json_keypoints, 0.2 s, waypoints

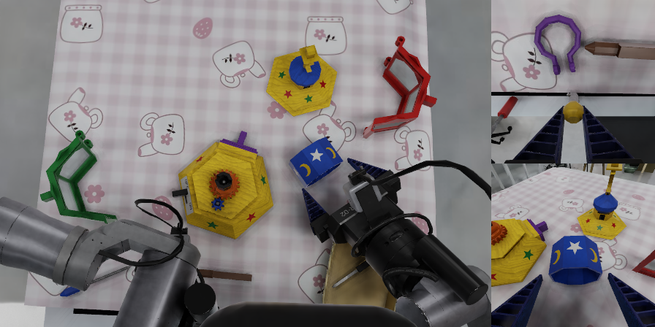R 340 -118 57, 71 50 -50, 58 -82 -1, 91. L 104 116 31, -14 0 -99, 1 -100 0, 25. Camera 162 15 968, 21 1 -98, 3 -100 0
{"right": {"points": [255.0, -178.2, 116.8, 307.7, -72.5, 57.3, 371.9, -163.2, 56.7]}, "left": {"points": [120.8, 115.9, 149.6, 104.5, 93.2, 30.8, 104.1, 138.0, 30.7]}}

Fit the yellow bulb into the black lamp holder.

{"right": {"points": [255.0, -178.3, 116.8, 307.3, -72.0, 57.3, 372.2, -163.8, 56.7]}, "left": {"points": [122.4, 115.7, 158.4, 106.3, 105.5, 39.5, 106.1, 125.5, 39.5]}}
